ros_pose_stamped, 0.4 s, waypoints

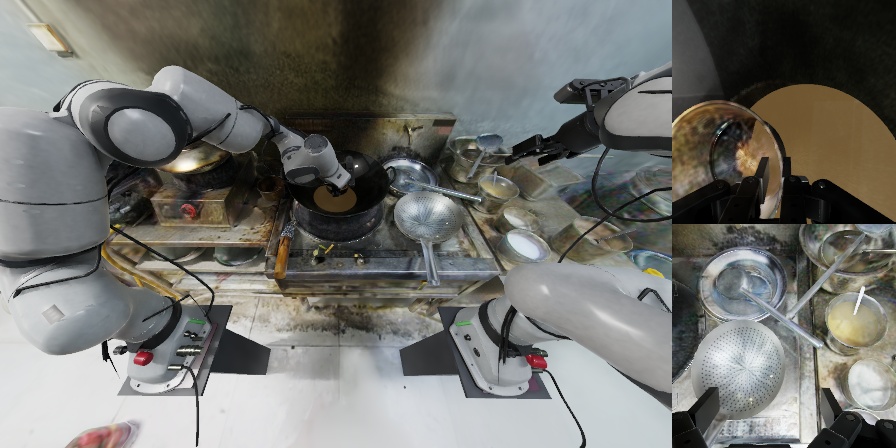R 351 -537 349, 51 1 -86, -1 -100 -2, 88. L 569 -25 60, 43 -21 -88, -90 -6 -43, 16. Camera -120 -16 645, 63 0 -77, 1 -100 0
right_pose: {position: {x: 0.3513, y: -0.5367, z: 0.3489}, orientation: {x: -0.965, y: 0.009, z: -0.264, w: 0.006}}
right_gripper: {position: 0.0884}
left_pose: {position: {x: 0.5689, y: -0.0252, z: 0.0603}, orientation: {x: -0.690, y: 0.679, z: -0.236, w: 0.080}}
left_gripper: {position: 0.0159}

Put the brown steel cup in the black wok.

left_pose: {position: {x: 0.5535, y: -0.0125, z: 0.1060}, orientation: {x: -0.701, y: 0.668, z: -0.239, w: 0.073}}
left_gripper: {position: 0.0301}
